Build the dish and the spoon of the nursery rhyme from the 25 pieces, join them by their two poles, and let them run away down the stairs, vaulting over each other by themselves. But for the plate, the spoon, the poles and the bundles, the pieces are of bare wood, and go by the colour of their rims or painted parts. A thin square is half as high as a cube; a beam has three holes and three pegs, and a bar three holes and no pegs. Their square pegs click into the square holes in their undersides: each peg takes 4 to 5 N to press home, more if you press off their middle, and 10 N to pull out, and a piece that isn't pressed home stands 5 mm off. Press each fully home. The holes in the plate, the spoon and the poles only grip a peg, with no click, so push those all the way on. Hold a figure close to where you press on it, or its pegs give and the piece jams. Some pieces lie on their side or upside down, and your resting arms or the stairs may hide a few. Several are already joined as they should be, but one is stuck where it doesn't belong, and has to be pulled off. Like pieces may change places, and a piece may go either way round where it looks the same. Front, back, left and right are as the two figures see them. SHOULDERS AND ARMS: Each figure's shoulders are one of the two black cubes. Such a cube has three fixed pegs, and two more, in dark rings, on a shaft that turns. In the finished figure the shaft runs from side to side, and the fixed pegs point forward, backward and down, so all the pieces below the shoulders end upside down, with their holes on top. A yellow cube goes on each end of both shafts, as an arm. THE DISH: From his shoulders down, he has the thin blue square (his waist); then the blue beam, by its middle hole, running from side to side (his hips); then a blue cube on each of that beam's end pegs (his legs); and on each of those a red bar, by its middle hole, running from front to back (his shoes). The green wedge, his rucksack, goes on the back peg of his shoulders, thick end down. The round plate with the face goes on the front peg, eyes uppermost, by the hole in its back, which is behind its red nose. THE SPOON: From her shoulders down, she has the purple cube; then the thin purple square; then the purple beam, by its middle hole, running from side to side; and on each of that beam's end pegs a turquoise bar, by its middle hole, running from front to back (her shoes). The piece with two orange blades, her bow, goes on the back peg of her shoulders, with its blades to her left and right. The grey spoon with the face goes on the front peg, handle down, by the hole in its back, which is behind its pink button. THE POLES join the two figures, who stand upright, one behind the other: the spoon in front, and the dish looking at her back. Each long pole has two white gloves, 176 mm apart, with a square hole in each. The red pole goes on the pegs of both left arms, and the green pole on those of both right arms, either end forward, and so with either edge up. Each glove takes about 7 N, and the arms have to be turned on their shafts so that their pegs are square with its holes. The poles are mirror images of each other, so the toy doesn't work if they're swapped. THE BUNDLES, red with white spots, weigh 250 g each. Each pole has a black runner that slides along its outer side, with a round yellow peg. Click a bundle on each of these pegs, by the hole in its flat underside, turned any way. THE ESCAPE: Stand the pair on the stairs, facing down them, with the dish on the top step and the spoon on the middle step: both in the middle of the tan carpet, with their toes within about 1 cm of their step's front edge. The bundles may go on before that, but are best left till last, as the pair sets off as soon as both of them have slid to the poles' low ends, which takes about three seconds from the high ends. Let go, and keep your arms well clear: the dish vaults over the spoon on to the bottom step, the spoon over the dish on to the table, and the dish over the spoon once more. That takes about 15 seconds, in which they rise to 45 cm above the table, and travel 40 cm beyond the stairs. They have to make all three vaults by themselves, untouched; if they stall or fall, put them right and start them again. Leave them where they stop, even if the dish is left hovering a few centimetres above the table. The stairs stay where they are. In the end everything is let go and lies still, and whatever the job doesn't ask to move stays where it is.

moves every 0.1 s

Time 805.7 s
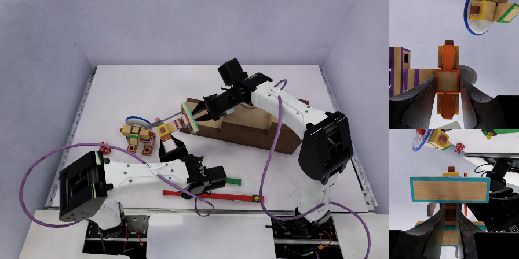C559 R491658354421560489543542420013 L474663339465544583410508457031

R479492473496487504490 L516491504506505499490
R479492472496488504490 L517490504506505499490
R481491472496489505490 L517490504506505499490
R482492473496489505490 L516490504506505498490
R486493478496493504490 L512492504505504499490
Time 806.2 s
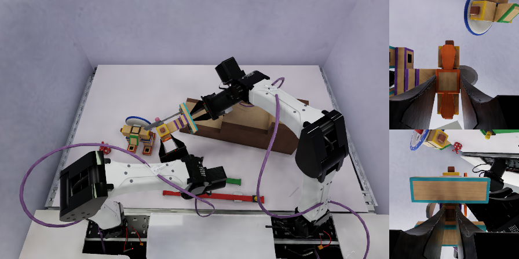C559 R490658354421560487545542421013 L474663339465544583410508457031

R489495483497495504490 L509493503504503499490
R491496486497497503490 L507494503503502499490
R491496486497497503490 L507494502503502499490
R493497488497498503490 L505495502502502500490
R495497491498500503490 L504496502
R497497493499501502490 L503496502502501500490
R498496496 L502497502
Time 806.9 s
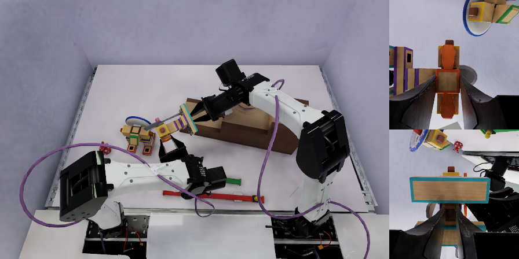C559 R490659353420559487543540419013 L474664339465545582410508457031

R500496499501502501490 L500497501502500500490
R500496501 L499497501
R500496500 L499497501
R500496500 L500497501
R500496500 L500497501
R500496500 L500497501
R500496500 L500497501
